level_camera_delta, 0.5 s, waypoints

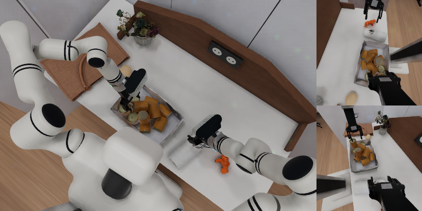R 145 941 156, -28 89 36, 78 0 63, 62. L -112 956 285, 23 96 -18, -51 -3 -86, 61. Camera 1118, -1 96 27, 100 1 0

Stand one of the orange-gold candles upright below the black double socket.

R500500500 L522500471496512496501
